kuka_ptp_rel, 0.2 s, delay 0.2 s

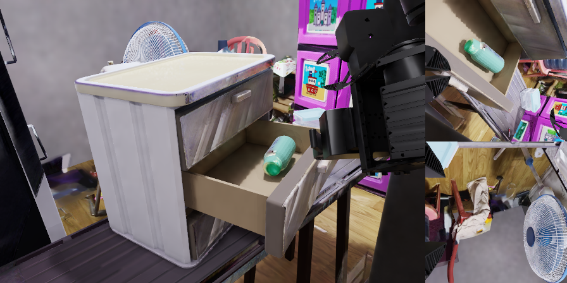R joints 46 -109 -4 -149 -19 33 -41, 392 -190 232, 85 40 -35, 43 -14 89, 80. L joints 113 14 50 -133 33 -36 -47, 52 338 244, 60 -54 -58, -67 -74 0, 6. Camera -162 733 457, 72 -57 -40, -64 -77 -7

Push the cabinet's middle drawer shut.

R: GRIP(79.9)
L: PTP_REL {A1 -1.00, A2 0.11, A3 -1.89, A4 1.63, A5 -1.23, A6 -0.50, A7 0.96}
L: GRIP(4.0)
